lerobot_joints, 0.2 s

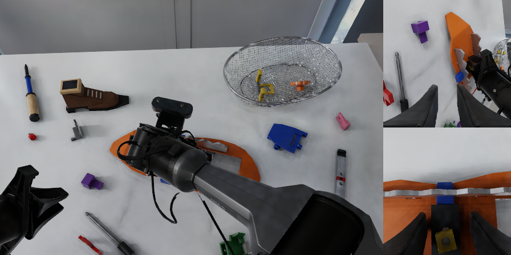R joints 49 135 -105 -32 55 81, 425 13 50, 48 -17 -86, -30 -95 2, 45. L joints 5 71 -26 -73 37 11, 278 209 151, 57 -47 -67, 51 -43 74, 21. Camera 83 -6 643, 56 -2 -83, -3 -100 0
{"right_j1.pos": 48.5, "right_j2.pos": 135.1, "right_j3.pos": -105.5, "right_j4.pos": -32.4, "right_j5.pos": 55.1, "right_j6.pos": 80.8, "right_grip.pos": 45, "left_j1.pos": 5.1, "left_j2.pos": 71.2, "left_j3.pos": -26.2, "left_j4.pos": -72.9, "left_j5.pos": 36.7, "left_j6.pos": 11.0, "left_grip.pos": 21}

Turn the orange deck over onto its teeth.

{"right_j1.pos": 48.3, "right_j2.pos": 135.4, "right_j3.pos": -105.8, "right_j4.pos": -32.7, "right_j5.pos": 54.3, "right_j6.pos": 81.2, "right_grip.pos": 46, "left_j1.pos": 5.1, "left_j2.pos": 71.2, "left_j3.pos": -26.2, "left_j4.pos": -72.9, "left_j5.pos": 36.7, "left_j6.pos": 11.0, "left_grip.pos": 20}
